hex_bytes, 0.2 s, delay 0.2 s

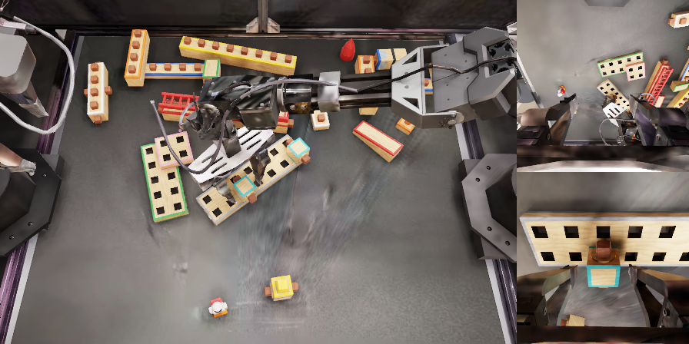R -22 690 279, 16 96 -21, 79 0 62, 54. L -278 444 247, 31 95 0, 0 0 100, 68. Camera 729, 0 91 41, 100 0 0

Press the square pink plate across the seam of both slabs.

70B84A5EC82486772E37D7B18218567EF81B7CF001
